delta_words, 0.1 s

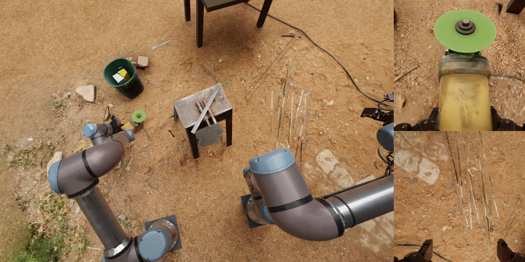R 714 767 307, 13 92 38, -90 -6 44, 88. L -474 1308 447, 34 88 32, 68 1 -73, 68. Camera 930, 0 95 32, 100 0 0

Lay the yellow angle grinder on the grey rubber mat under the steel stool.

R tipaway 0 L left 1 up 30 away 2 tipaway 0 close 40
